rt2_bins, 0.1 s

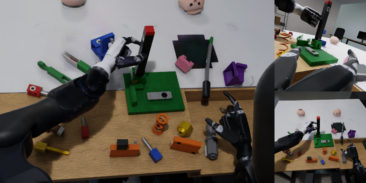R 429 -175 82, 54 82 19, 77 -57 26, 87, tips -2 76 172, -6 180 180, -16 93 120, -33 96 122, -55 97 120. L 575 36 163, 9 -97 -21, 100 8 5, 23, tips 0 111 158, 0 158 168, 8 104 106, 27 105 107, 46 109 110. Camera 3 195 849, 53 -16 -83, -9 -99 13

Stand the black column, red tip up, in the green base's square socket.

0 128 128 128 128 128 128 0 128 128 128 128 128 128 128 128 128 128 128 128 128 128 128 129 128 127 129 131 129 255 128 128 128 128 128 128 128 128 128 128 128 128 128 128 128
